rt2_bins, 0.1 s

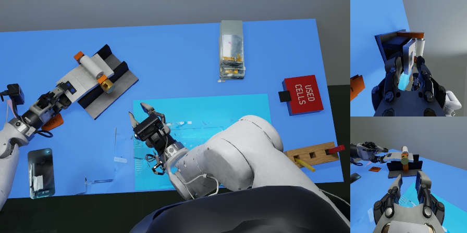R 459 86 108, 88 47 -6, 48 -88 0, 36. L 563 287 85, 66 -71 -26, 16 -20 97, 35. Camera 191 26 1005, 25 -5 -97, -19 -98 0

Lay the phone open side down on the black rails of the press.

0 128 128 128 128 128 128 180 125 139 128 138 132 127 195
